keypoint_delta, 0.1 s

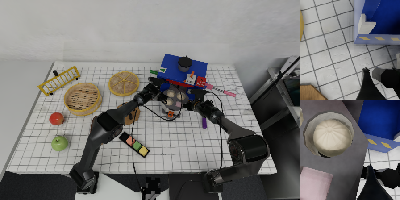R 266 794 490, 2 82 57, 100 0 -4, 32. L 55 797 552, 13 87 47, 96 1 -29, 31. Camera 910, 2 84 55, 100 -2 0

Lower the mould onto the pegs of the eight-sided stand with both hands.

R500501499496502499505502497 L501500500507496501499497505
